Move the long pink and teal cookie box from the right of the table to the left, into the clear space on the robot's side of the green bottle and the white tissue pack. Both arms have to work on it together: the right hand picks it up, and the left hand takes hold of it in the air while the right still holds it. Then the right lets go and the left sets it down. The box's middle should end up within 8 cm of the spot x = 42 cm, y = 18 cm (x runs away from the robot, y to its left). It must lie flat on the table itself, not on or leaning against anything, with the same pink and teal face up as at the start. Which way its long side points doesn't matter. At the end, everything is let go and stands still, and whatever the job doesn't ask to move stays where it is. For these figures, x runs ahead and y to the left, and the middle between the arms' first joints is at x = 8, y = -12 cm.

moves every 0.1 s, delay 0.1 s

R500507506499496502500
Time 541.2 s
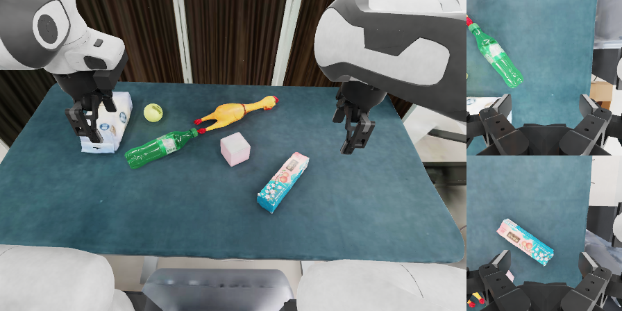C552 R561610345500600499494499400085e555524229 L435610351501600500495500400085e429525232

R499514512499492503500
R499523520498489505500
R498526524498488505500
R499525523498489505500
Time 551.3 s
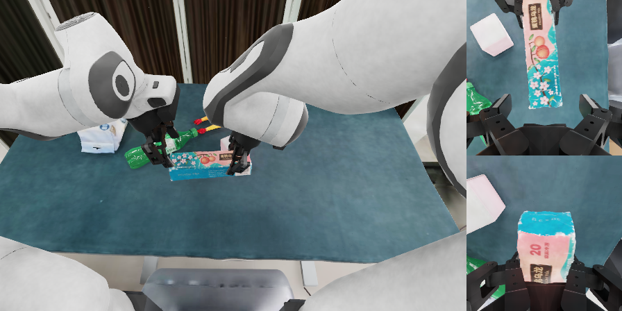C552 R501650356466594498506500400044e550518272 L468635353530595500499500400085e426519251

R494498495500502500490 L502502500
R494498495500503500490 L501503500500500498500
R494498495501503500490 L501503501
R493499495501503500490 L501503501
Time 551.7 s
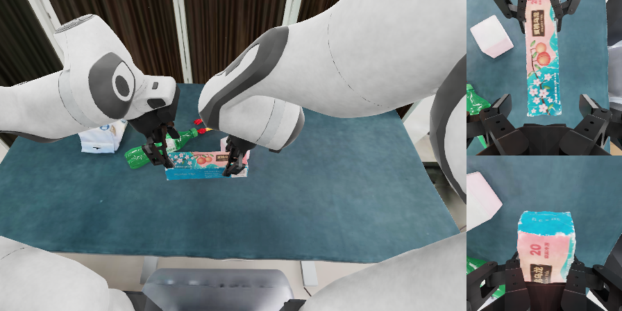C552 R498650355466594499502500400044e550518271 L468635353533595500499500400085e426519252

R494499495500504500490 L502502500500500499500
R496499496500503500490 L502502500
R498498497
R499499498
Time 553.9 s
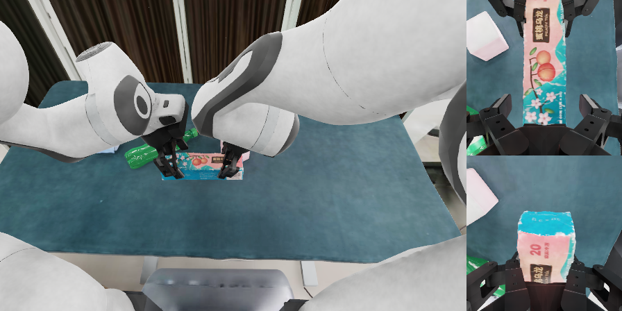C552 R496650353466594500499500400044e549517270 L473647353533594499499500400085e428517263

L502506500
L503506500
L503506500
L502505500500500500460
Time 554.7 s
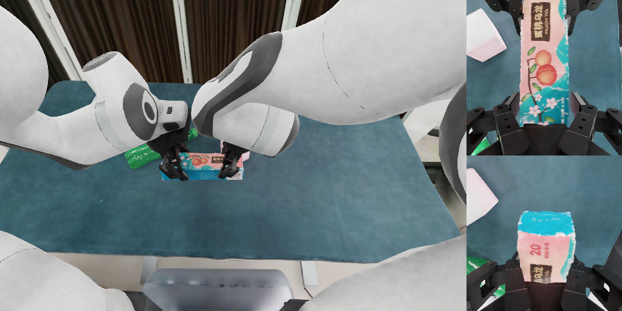C552 R496650353466594500499500400044e549517270 L474651353534594499499500400055e430517267

L500500500500500500460
L500500499500500500460
L500500499500500500460
L500500499500500500460
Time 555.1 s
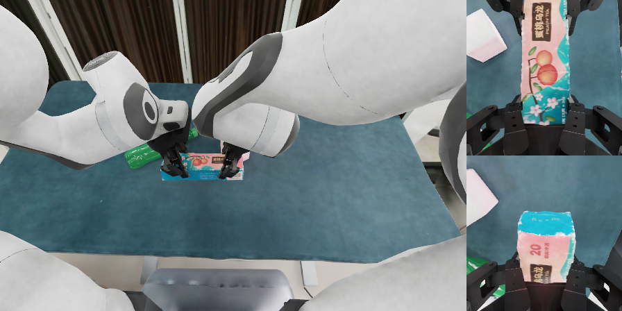C552 R496650353466594500499500400044e549517270 L474650353534594499499500400043e430517267

R500499500500500500540 L500500499500500500460
R500499500500500500540
R500498500500500500540
R501498500500500500534
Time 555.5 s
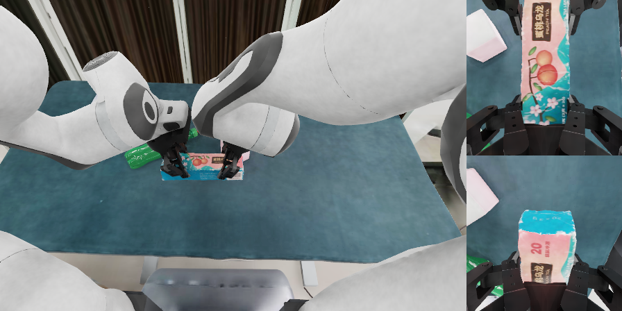C552 R496649353466594501499500400059e550517269 L474651353534594499499500400044e430517267

R504494500500500500526 L492500499
R507488500500500500517 L484500499
R514480499499500499509 L471500499
R519476498 L465499499
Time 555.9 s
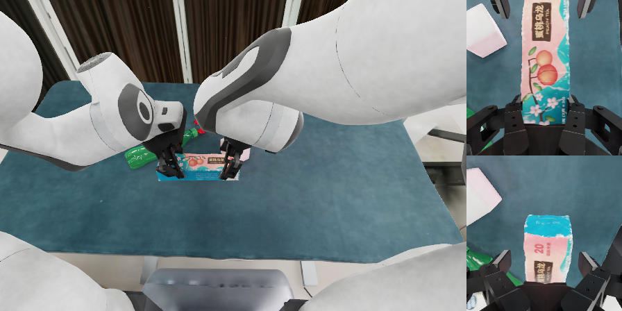C552 R498644353465594501499500400085e552517265 L468651353534594500499500400044e429517266

R518481499 L471499499
R520484499 L471501498
R524487499 L469502497
R526484500 L464502497
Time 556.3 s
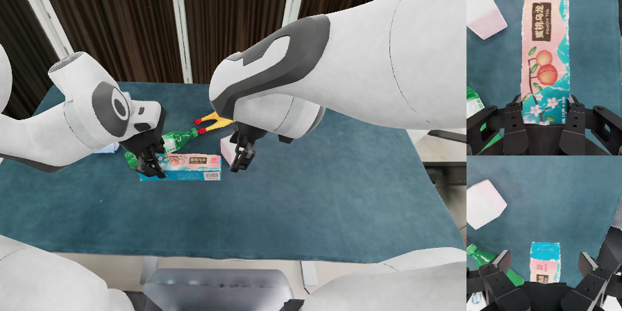C552 R506636353466594500499500400085e555517256 L456652353534594500499500400044e427517264

R526487499 L465501497
R526492499 L467503498
R527495500 L467504497
R521496500 L467506497
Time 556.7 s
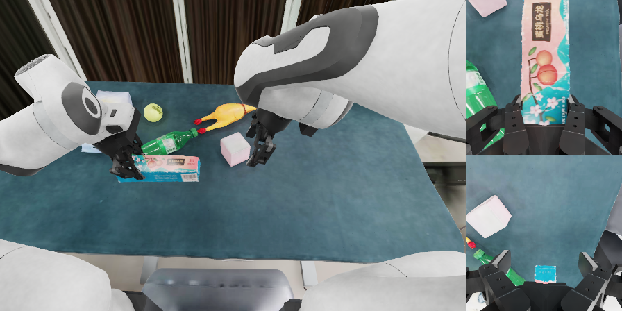C552 R516631353466594500499500400085e557518250 L441653352534594500499500400044e425517264

R514499499 L467507497
R511501499 L467508498
R508501499 L467510498
R504500499 L468512498
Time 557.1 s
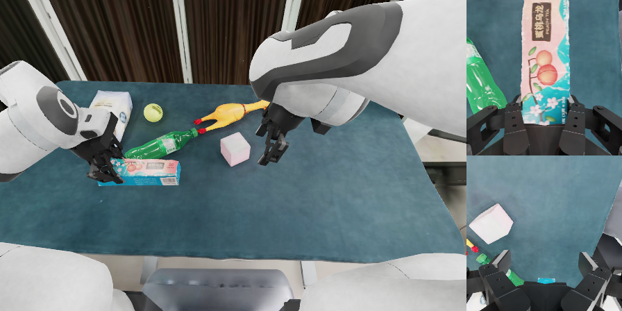C552 R520630353466594500499500400085e558518248 L428656351534594500499500400044e424517267

R501502499 L469514497
R501502500 L472518498
R502502500 L474521498
R502502500 L476523499
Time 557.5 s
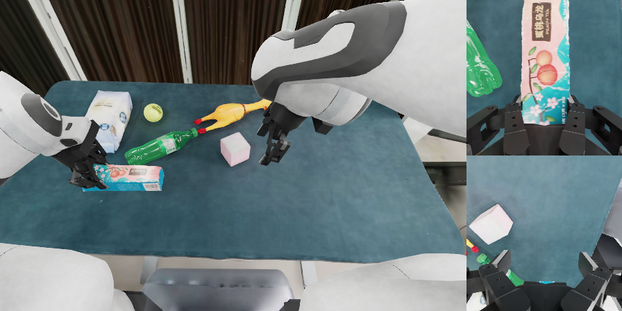C552 R520630353466594500499500400085e558518248 L416663350534594499499500400044e423518276

R502502500 L483522500
R502502500 L490519501
R502502500 L494518500
L494514500
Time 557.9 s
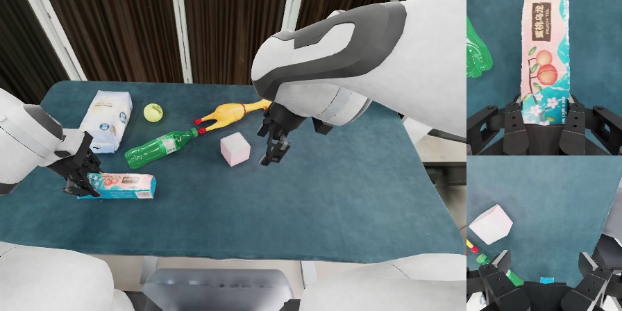C552 R521630353466594500499500400085e558518248 L411672350534594499499500400044e424520288

L496511501
L497507501
L499506501
L499506501
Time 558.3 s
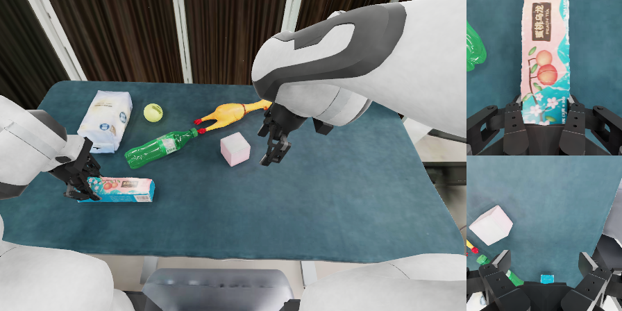C552 R521631353466594500499500400085e558518248 L409675350534594499499500400044e425521294

L499508501
L499508500
L499507501
L499504501
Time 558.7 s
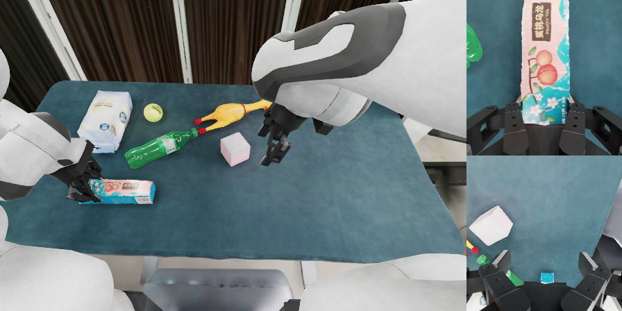C552 R521631353466594500499500400085e558518248 L409678350534594499498500400044e425522297

L499502501
hold
hold
hold
L500500500500500500540
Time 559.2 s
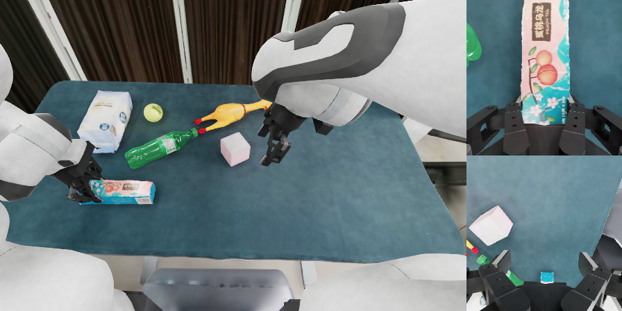C552 R521631353466594500499500400085e558518248 L409679350534594499499500400044e425523298

L500500500500500500540
L500500500500500500540
L499499500500500500534
L495486500500500500526
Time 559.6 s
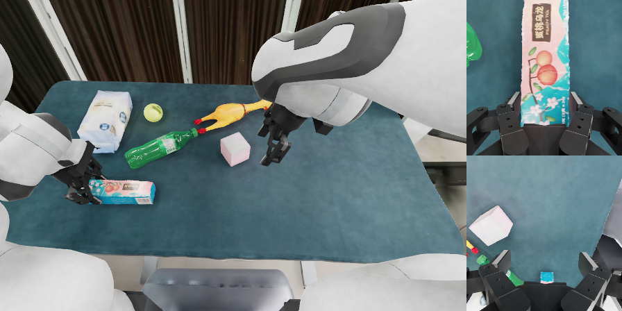C552 R521631353466594500499500400085e558518248 L409679350534594499499500400067e424522295

L490474499500500500518
L485456498500499500509
L482449496
L484453496
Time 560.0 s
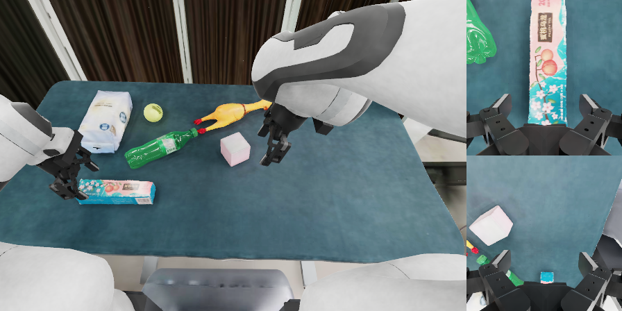C552 R521631353466594500499500400085e558518248 L403664351534594501499501400085e422519283

L487461497
L494482498
L499495499
L502503498
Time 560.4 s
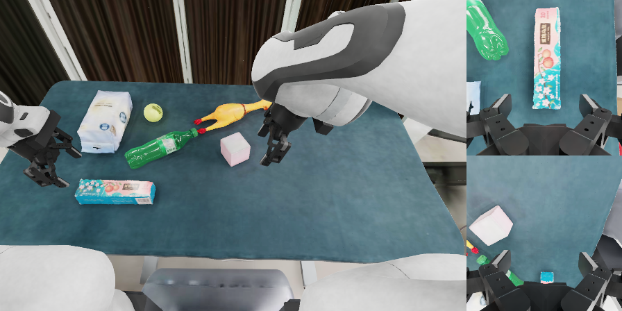C552 R521631353466594500499500400085e558518248 L400653350534594500499500400085e421517269

L501502499
hold
hold
hold
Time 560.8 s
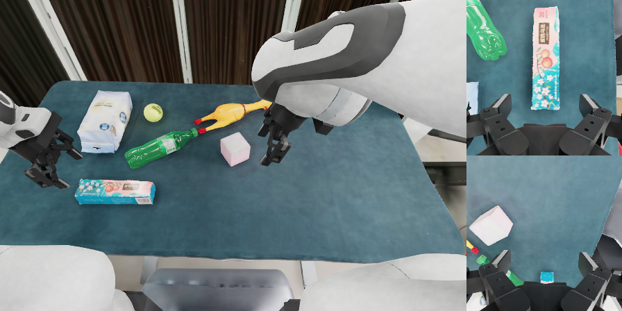C552 R521631353466594500499500400085e558518248 L400654350534594500499500400085e421517270

hold
hold
hold
hold
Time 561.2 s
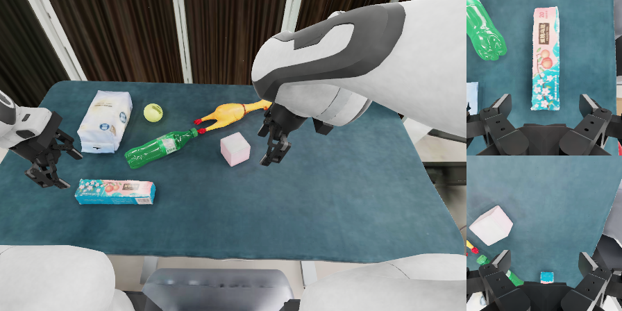C552 R521631353466594500499500400085e558518248 L400654350534594500499500400085e421517270

hold
hold
hold
hold
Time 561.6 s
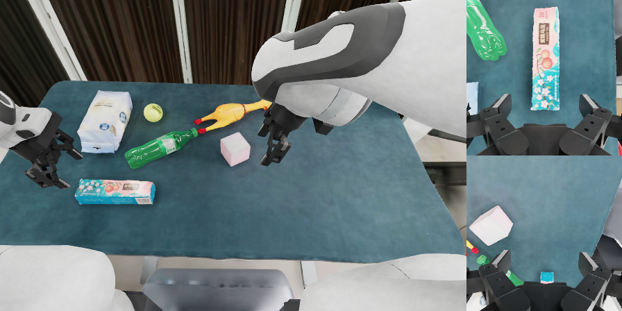C552 R521631353466594500499500400085e558518248 L400654350534594500499500400085e421517270

hold
hold
hold
hold
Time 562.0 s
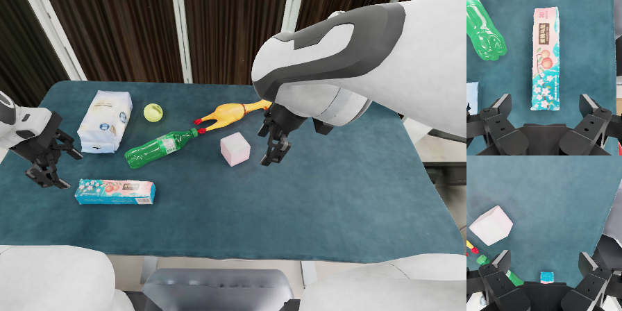C552 R521631353466594500499500400085e558518248 L400654350534594500499500400085e421517270

done
